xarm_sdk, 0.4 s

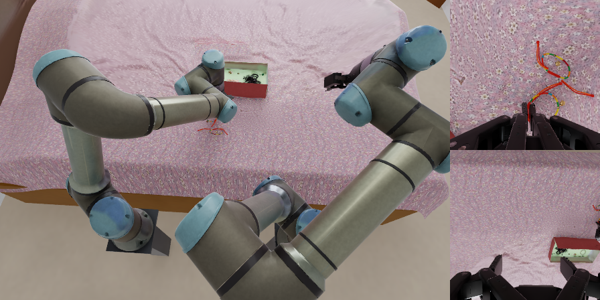R 371 -362 411, 47 1 -88, -2 100 1, 87. L 514 34 53, 0 0 -100, -63 77 0, 5. Camera -159 -45 1004, 46 2 -89, 6 -100 0
right.set_servo_cartesian([371.1, -362.1, 410.8, 179.6, 28.0, -179.3])
right.set_gripper_position(845)
left.set_servo_cartesian([513.6, 34.0, 53.2, 179.9, -0.1, -140.8])
left.set_gripper_position(52)

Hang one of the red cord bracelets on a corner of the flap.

left.set_servo_cartesian([530.4, 40.5, 90.2, 179.9, 0.0, -140.8])
left.set_gripper_position(1)
